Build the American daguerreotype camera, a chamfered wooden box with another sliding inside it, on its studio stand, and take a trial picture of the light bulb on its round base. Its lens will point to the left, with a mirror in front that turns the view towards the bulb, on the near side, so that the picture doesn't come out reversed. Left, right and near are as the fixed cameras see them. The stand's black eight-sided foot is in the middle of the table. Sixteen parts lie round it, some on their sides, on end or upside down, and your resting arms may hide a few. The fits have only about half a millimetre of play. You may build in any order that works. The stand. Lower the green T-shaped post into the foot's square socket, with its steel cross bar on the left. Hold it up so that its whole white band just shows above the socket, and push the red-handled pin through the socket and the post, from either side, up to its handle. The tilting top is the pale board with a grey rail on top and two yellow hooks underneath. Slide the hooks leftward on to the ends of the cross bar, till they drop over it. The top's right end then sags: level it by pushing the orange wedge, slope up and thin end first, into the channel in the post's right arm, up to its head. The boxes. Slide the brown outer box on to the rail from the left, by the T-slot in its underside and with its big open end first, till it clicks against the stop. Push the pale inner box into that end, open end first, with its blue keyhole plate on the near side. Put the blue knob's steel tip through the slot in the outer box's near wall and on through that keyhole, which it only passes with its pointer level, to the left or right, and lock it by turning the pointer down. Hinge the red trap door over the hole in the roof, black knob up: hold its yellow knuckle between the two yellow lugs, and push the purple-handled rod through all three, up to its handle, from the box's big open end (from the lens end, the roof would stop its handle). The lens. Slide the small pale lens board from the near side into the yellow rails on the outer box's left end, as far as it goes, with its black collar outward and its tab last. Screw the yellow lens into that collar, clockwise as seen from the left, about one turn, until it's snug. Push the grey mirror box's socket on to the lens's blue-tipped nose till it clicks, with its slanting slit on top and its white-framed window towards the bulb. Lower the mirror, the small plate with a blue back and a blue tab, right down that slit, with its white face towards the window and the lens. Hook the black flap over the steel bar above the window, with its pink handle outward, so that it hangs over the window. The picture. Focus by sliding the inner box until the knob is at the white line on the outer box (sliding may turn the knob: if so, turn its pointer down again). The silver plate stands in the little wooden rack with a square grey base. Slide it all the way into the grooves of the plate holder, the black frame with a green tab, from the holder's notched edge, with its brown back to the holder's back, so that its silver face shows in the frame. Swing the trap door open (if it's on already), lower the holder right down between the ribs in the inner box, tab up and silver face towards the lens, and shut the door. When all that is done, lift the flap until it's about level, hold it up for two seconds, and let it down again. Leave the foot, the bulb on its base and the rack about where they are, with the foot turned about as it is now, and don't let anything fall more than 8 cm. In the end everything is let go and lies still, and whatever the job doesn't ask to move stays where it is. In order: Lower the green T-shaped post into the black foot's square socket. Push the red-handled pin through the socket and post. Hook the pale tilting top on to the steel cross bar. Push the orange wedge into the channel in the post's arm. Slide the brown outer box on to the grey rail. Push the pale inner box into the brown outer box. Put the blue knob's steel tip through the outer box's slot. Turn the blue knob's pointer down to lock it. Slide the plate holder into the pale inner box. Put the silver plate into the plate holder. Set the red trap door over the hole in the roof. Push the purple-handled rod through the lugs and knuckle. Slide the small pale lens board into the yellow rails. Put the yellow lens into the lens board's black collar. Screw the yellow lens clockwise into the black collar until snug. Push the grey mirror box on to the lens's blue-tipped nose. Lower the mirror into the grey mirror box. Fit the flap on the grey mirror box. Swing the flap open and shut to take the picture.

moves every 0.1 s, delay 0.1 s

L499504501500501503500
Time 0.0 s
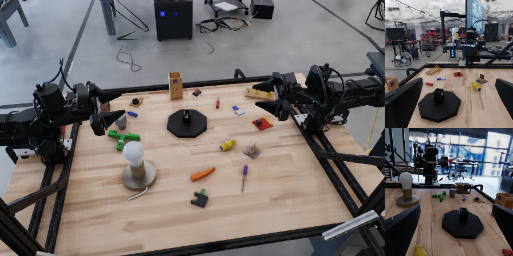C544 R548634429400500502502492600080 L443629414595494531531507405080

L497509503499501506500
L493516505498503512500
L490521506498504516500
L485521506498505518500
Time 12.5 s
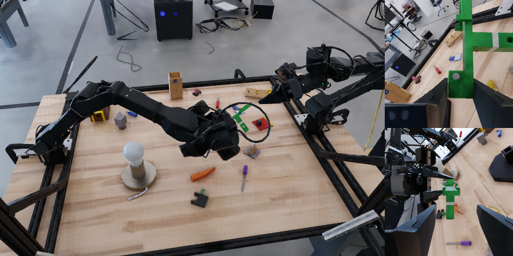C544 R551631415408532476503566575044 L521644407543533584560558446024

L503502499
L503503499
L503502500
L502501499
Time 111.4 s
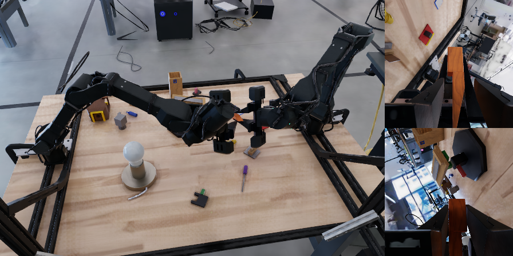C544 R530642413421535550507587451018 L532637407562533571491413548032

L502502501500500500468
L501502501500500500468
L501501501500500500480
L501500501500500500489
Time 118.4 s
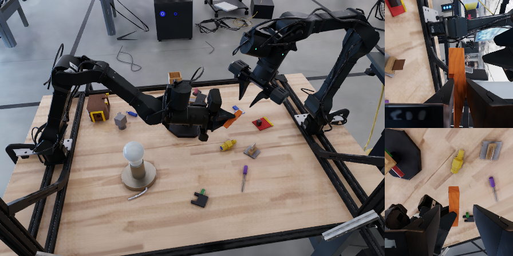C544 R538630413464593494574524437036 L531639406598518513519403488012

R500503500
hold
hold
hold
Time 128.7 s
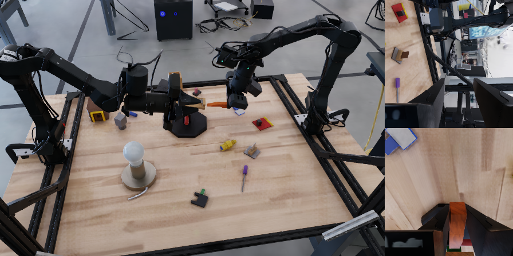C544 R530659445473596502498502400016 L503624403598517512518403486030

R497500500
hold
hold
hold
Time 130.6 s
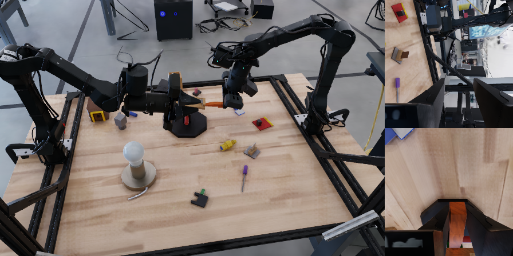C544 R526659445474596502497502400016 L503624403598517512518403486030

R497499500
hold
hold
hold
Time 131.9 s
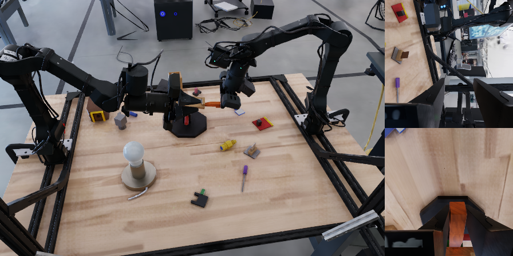C544 R524659445474596502497502400016 L503624403598517512518403486030

R493500500
R493501501
R493500501
R493500500
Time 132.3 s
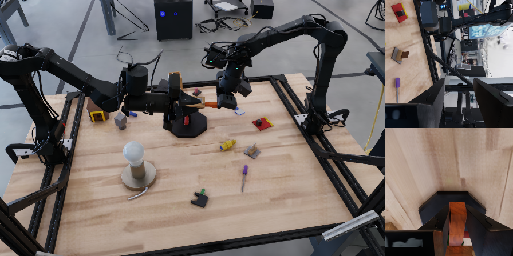C544 R520659445473596502497502400016 L503624403598517512518403486030

R493500500
R493500500
R496500500
R496500501
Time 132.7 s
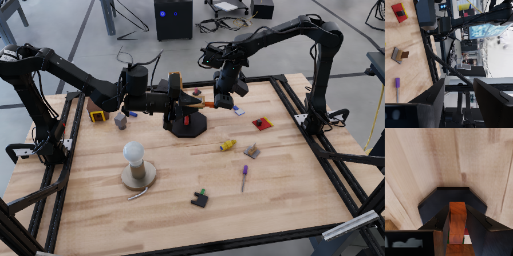C544 R518659445474596502497502400016 L503624403598517512518403486030

R495500500
R495500500
R495500500
R496500501
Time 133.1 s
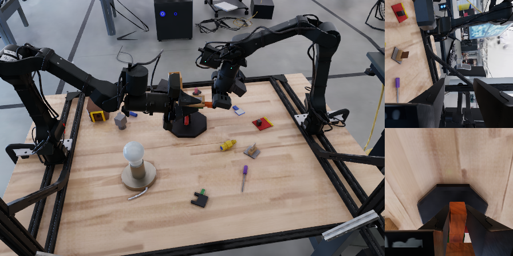C544 R516659445474596502497502400016 L503624403598517512518403486030

R496499501
R496500500
R495500500
R495500500
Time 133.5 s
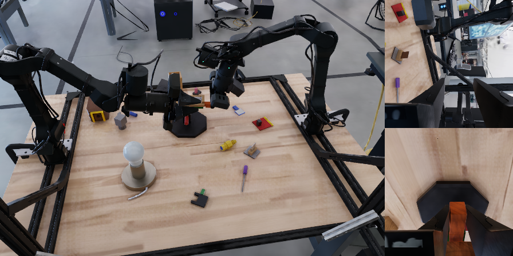C544 R515659445474596502497502400016 L503624403598517512518403486030

R496500501
R496500500
R496501501
R498500500
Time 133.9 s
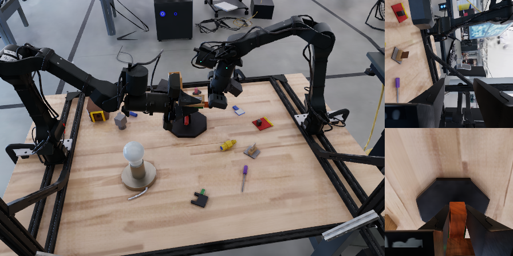C544 R513659445474596502497502400016 L503624403598517512518403486030

hold
hold
hold
R499500500500500500514
R499500500500500500512
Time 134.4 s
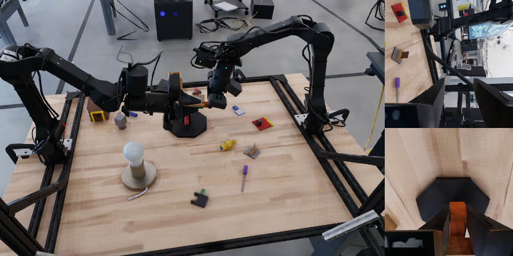C544 R513659445474597502497502400016 L503624403598517512518403486030

R500500500500500500510
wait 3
R502499500
R501496500
R503492500
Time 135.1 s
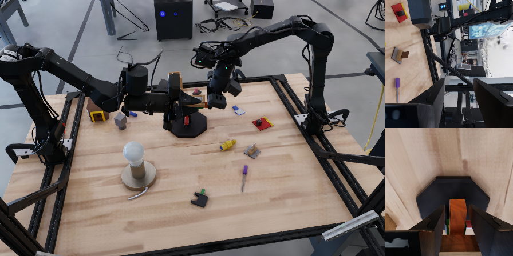C544 R512658445474596502497502400026 L503624403598517512518403486030

R504488499
R504485499
R503488499
R503489500
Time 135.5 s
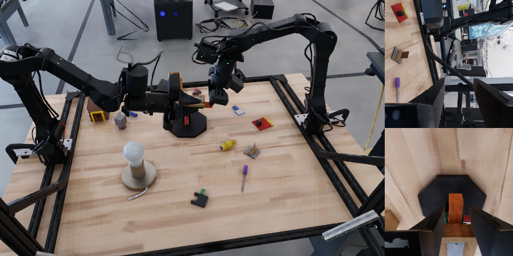C544 R514654445474596502497502400026 L503624403598517512518403486030

R504489500
R502492500
R501497500
hold
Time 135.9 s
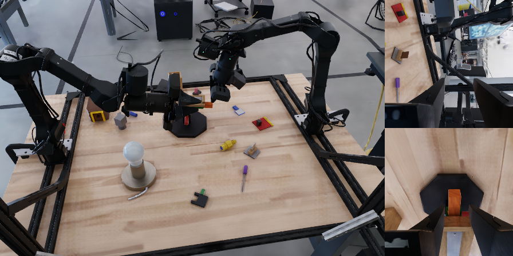C544 R515651445474596502497502400026 L503624403598517512518403486030

hold
hold
L494503503500498503500
L487506506501497506500
L477510510502495509500
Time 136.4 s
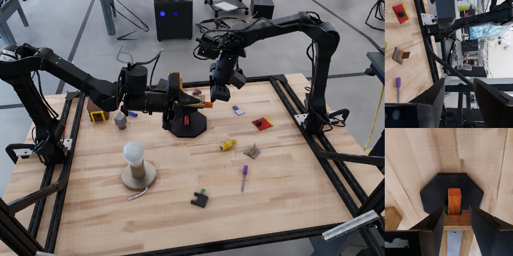C544 R515650445473596502497502400026 L500625404597520514522403486030

L470513513503494512500
L475511511503494510500
L475512511503495511500
L471513512503494512500
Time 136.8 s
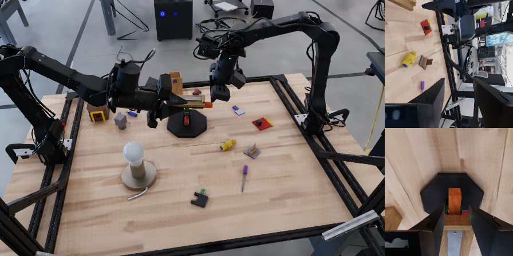C544 R514650445473596502497502400026 L491628408593532521535408485030

L473512512503494511500
L473513511503494511540
L470513513503494512540
L473511512502495511537
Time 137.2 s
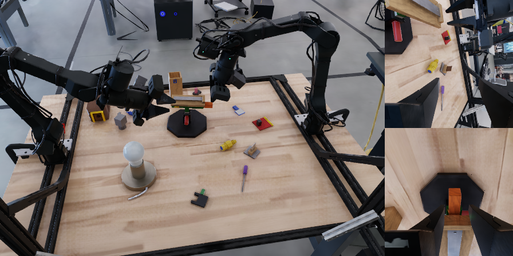C544 R515650445473596502497502400026 L480633413585544530550415485052

L473512512503494511518
L470513512503494512507
L472512511503494511500
L472512512503494511500
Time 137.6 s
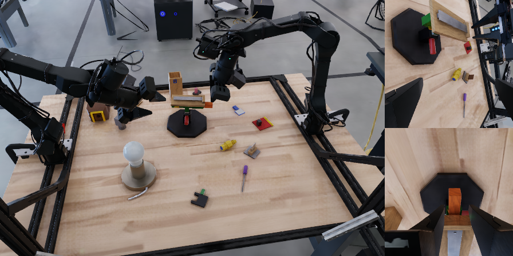C544 R515650445473596502497502400026 L468637418574555538564424486079

L469513513503494512500
L472512512503495511500
L472511511503494511500
L469512513503493512500
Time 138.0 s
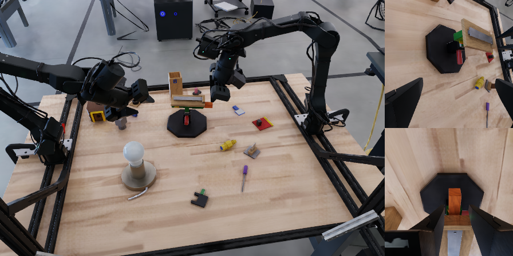C544 R515650445474596502497502400026 L457641423562564546575435489079

L472511512502494511500
L472511512503495511500
L470512512503494512500
L472511511503494511500
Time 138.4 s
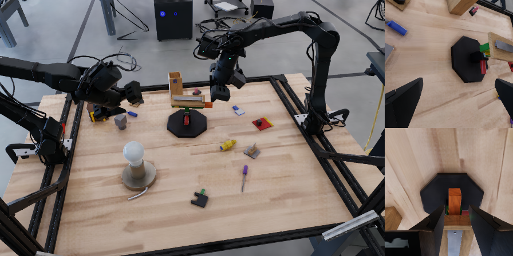C544 R515650445474596502497502400026 L444646428545571554586450493079

L472510511503494510500
L470511513503494512500
L472511512502495511500
L472511511503495511500
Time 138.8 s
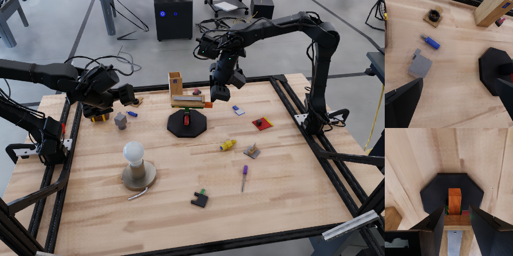C544 R515650445474596502497502400026 L433650433530574560593463500079

L469512512503494512500
L472510512503494511500
L471510512503494511500
L470511512503494512500
